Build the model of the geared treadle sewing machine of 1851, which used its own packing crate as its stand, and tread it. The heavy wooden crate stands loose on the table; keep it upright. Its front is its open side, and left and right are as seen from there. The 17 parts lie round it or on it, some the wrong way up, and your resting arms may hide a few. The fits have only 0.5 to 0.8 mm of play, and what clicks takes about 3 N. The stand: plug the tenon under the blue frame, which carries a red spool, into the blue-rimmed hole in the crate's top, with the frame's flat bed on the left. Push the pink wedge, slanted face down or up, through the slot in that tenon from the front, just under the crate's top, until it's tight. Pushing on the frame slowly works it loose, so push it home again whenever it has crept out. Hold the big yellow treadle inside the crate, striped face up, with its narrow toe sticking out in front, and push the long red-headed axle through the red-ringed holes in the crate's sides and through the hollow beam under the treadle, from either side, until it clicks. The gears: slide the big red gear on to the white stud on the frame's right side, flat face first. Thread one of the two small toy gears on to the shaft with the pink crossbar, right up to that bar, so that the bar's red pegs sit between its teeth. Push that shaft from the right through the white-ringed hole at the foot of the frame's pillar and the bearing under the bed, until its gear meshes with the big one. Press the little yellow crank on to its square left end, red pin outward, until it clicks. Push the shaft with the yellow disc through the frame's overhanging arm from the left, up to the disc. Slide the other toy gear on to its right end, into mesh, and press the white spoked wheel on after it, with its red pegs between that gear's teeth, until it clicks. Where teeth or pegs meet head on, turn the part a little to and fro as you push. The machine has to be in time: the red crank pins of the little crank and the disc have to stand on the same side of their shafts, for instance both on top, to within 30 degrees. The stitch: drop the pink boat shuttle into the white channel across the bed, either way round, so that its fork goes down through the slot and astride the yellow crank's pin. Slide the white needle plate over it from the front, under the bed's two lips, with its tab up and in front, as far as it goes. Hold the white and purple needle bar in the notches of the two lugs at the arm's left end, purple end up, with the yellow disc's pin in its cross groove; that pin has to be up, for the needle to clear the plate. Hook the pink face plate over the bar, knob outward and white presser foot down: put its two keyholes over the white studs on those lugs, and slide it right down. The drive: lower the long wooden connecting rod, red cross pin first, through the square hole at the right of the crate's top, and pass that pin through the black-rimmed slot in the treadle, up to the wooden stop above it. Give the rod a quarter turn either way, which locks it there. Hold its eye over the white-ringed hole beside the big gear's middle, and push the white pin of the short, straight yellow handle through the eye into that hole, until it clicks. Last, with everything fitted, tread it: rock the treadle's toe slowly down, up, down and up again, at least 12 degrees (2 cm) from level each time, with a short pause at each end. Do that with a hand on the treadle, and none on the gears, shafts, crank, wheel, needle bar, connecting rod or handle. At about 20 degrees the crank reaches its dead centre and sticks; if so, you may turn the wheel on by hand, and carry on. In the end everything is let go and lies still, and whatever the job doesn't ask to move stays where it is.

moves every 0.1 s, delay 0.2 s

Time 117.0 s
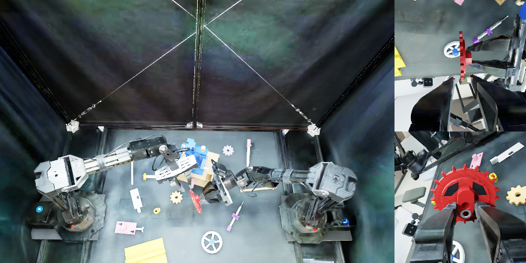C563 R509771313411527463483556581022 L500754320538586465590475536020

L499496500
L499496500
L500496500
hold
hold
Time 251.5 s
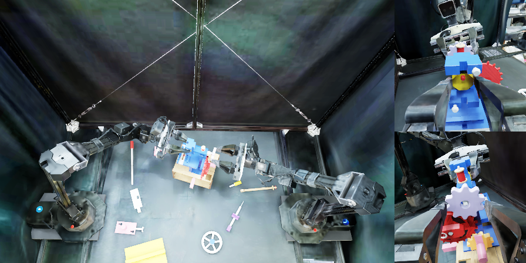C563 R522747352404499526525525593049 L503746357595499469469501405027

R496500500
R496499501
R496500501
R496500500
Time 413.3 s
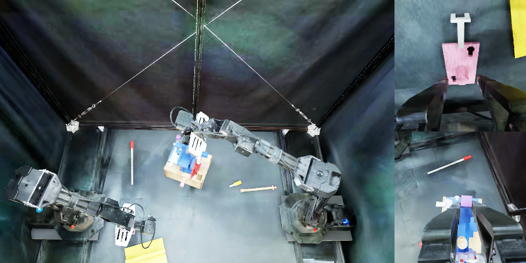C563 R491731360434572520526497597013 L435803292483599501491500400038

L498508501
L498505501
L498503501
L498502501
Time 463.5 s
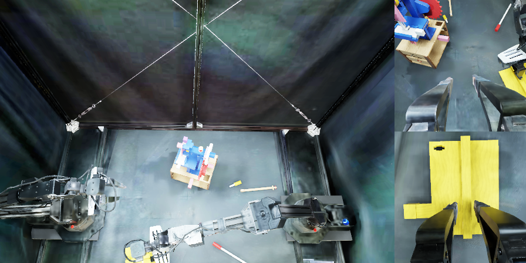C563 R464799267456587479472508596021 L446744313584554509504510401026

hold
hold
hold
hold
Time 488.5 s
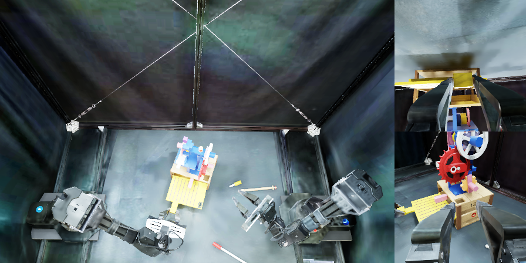C563 R544760318428504569569497572027 L484797310516572568403499524024

L500500507
L500500507
L500500507501502500490
L499501507
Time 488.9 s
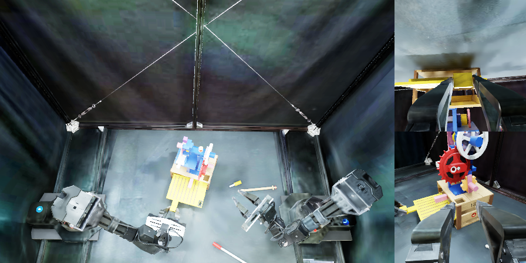C563 R544760318428504569569497572027 L485797312517572568403499525024

L499500507500502500490
L500500507
L500500508
L500501508
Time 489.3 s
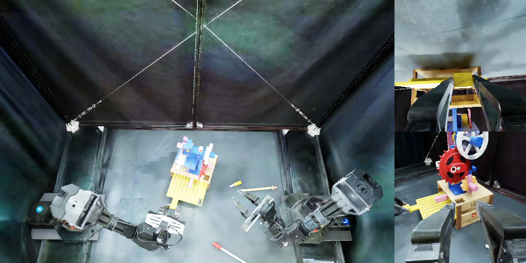C563 R544760318428504569569497572027 L484797314519571568404499527024

L500501508
L501501508
L501501507
L503499505500501499490
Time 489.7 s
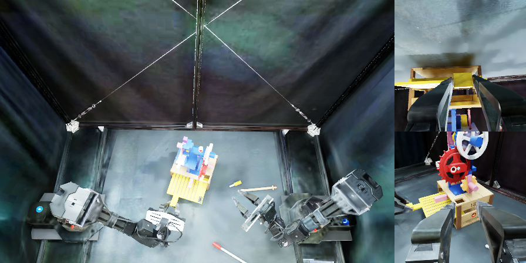C563 R544760318428504569569497572027 L485797317519571567404499528024

L505498504
L507497503500500499490
L506498503
L506498502
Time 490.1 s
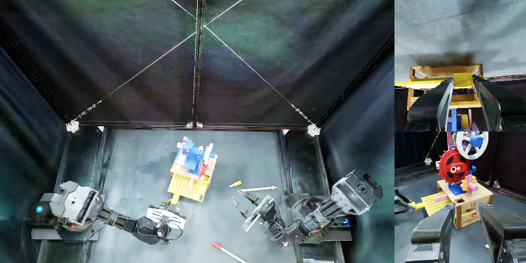C563 R544760318428504569569497572027 L485796319520571567404500528024

L506499501
L506499501
L507499500
L508499499
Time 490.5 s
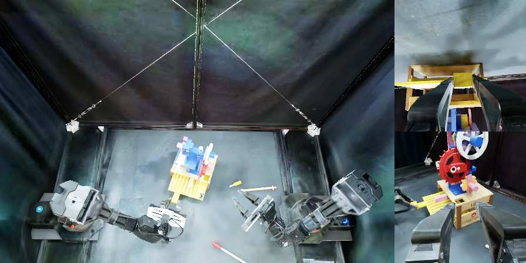C563 R544760318428504569569497572027 L486796320520571567404500528024

L505501501
L503502503500501500490
L500503504
L500500500
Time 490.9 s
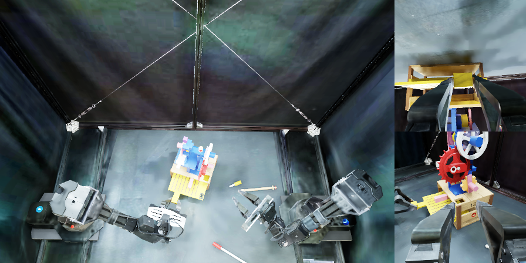C563 R544760318428504569569497572027 L486796320519571567404500528024

L500500500
hold
hold
hold
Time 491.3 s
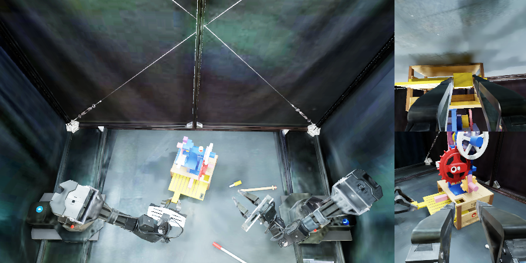C563 R544760318428504569569497572027 L486796320520571567404500529024

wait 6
L499503500501498500490
L498506501501497501490
L498507502501497501490
L498508501
L496509502500498502490
L494510503
L496506503499499502490
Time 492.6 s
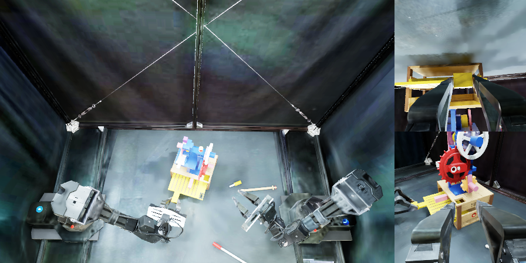C563 R544760318428504569569497572027 L486797320519570568404499528024

L497503504499500501490
L497503506
L497502507500500500490
L498502509
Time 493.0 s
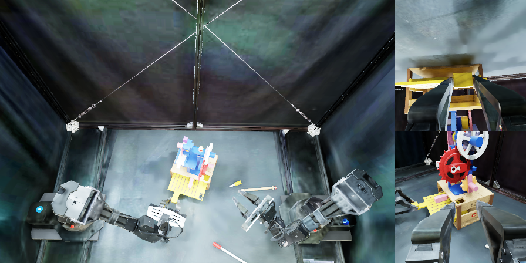C563 R544760318428504569569497572027 L485797321520571568404498529024

L500500500
L500500500500500500490
hold
hold
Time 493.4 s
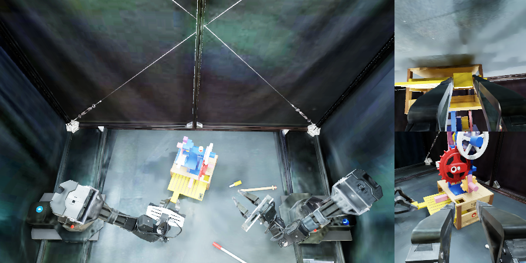C563 R544760318428504569569497572027 L485797321520571567405498531024

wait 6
L499500498
L498500495
L498500492
L497500492
L498501494
L499501496
L499501496
L499501496
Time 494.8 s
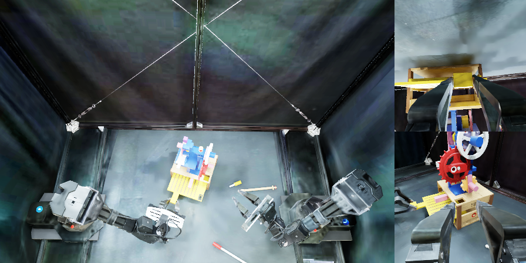C563 R544760318428504569569497572027 L485797320520571568405498531024

L499501496
L499501497
L500501498
hold
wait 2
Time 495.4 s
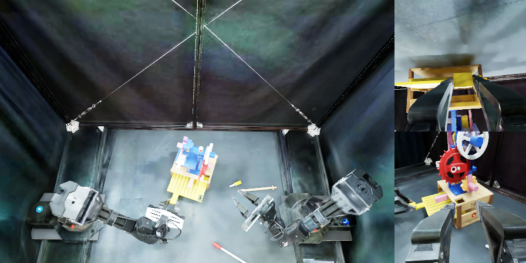C563 R544760318428504569569497572027 L484797319520571568405498530024

L502499502500498499490
L504498504499496499490
L503498504500496499490
L503499504
L502500504
L501501504
L501501504
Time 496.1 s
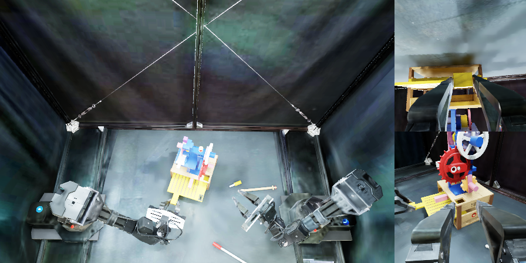C563 R544760318428504569569497572027 L485797319520571568404500529024

L501500504
L500500504
L500500504
L500500504
L500500503
L500500503
hold
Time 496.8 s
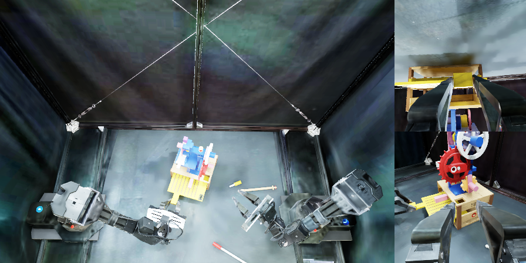C563 R544760318428504569569497572027 L485797319519571568404500528024

L499500502
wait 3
L501500501500501500490
L503500502500503501490
L502501503
L502501501
L502500498
L503500498
